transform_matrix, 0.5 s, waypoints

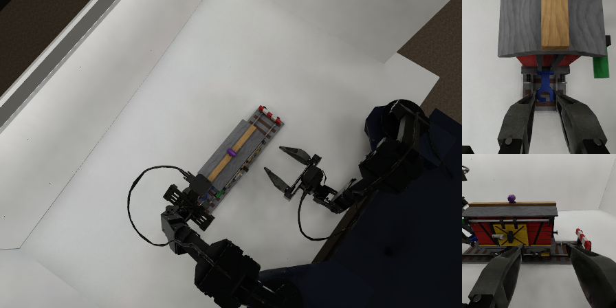R 218 -14 103, 99 -3 -10, -3 -100 -1, 69. L 331 196 59, -2 -50 -87, -100 4 0, 27. Camera 177 251 1280, 13 -17 -98, -80 -60 0
right matrix: 0.102 -0.028 0.994 0.218 -0.009 -1.000 -0.028 -0.014 0.995 -0.006 -0.103 0.103; gripper: 0.069
left matrix: -0.037 -0.999 -0.019 0.331 -0.865 0.042 -0.500 0.196 0.501 -0.002 -0.866 0.059; gripper: 0.027

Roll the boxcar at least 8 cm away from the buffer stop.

right matrix: 0.102 -0.029 0.994 0.218 -0.010 -1.000 -0.028 -0.014 0.995 -0.007 -0.102 0.103
left matrix: -0.031 -0.999 -0.015 0.331 -0.866 0.035 -0.498 0.224 0.499 -0.002 -0.867 0.060; gripper: 0.000
